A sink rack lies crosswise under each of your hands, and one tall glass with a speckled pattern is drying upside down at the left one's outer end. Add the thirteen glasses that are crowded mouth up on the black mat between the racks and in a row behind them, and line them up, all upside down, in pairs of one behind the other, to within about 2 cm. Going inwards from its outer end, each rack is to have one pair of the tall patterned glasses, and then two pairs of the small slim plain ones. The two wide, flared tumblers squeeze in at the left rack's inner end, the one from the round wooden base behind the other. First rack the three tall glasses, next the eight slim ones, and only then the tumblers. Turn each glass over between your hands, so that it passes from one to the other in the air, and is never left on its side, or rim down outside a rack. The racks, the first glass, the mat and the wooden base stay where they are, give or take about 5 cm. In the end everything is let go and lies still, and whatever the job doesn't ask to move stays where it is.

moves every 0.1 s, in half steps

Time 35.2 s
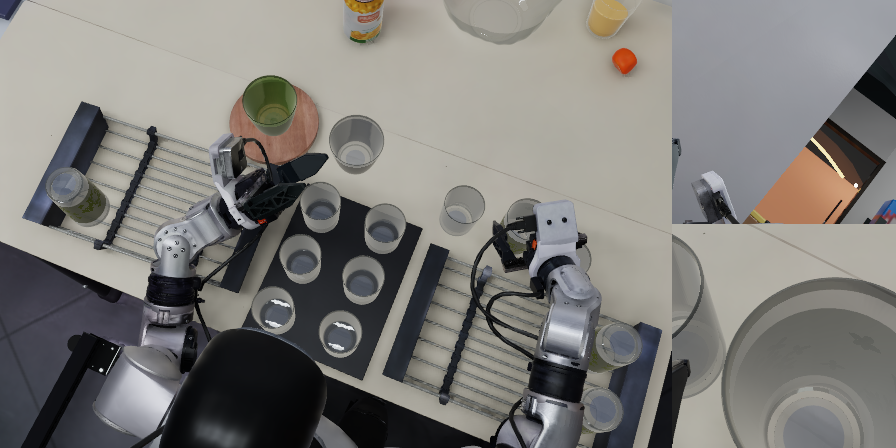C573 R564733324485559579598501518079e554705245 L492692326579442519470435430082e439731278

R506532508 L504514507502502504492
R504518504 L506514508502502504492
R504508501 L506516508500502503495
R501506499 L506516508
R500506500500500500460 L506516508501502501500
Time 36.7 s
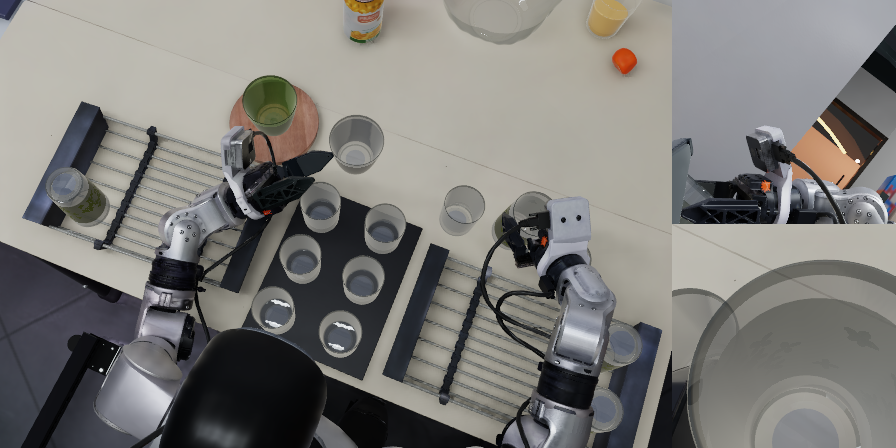C573 R563723324479553582598509519061e555703245 L493699330583446515470435431074e439729282

R457438482531490537490 L501498501
R450442480531490537490 L500498500502502504500
R439440481532490539490 L500494497
R431436483534490540490 L498492496
R427436481534488540490 L497486494501504501500
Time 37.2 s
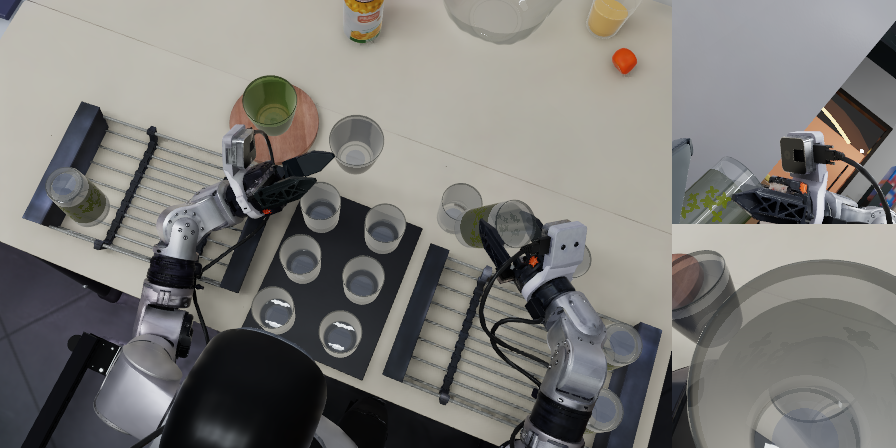C573 R551715319461526588589534529061e553710237 L494699330585448513471434430074e438729283

R429436480534490540490 L493482496
R430436484532490539490 L493480496
R430436484532490539490 L494478495
R433438490531488537490 L493478493501502499500
R433440492531488540490 L493478493
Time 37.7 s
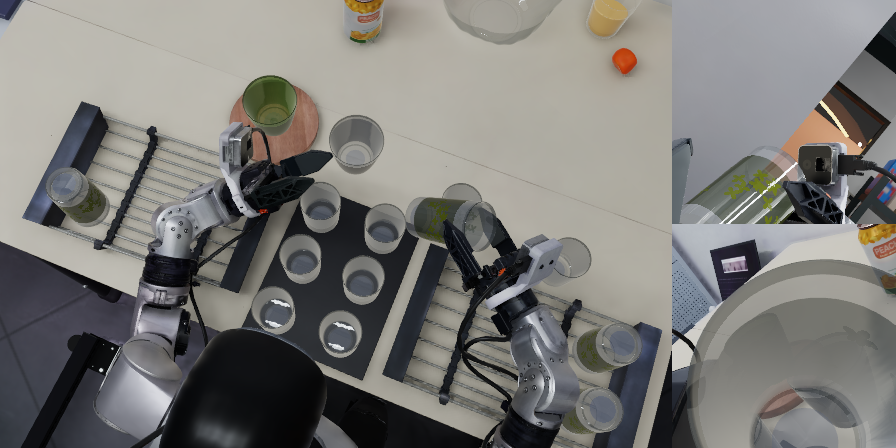C573 R537704316453495588575551543061e545720235 L493696328586450512471434431074e437729283

R438442496531490540490 L491476492501502501500
R438444499531490540490 L491474492
R441446502530490539490 L491476492503502500500
R442452503527488536490 L493478493
R455462502519490526490 L493484496
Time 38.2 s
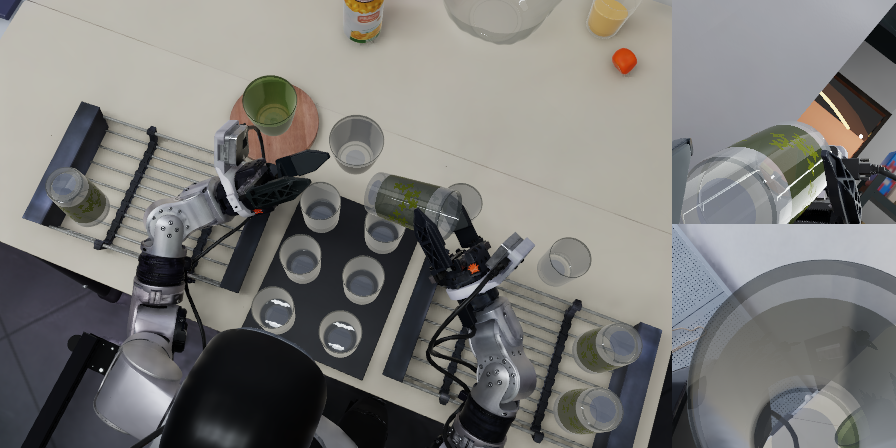C573 R526695318455465582557560556061e535727239 L492693327586451510471434430074e436728284

R460466501519490523490 L494484497501502499500
R465468500519490521490 L494486497
R465468500521490522490 L494486497
R473478502515492516490 L494488497499502499500
R475482501513492518490 L494490497
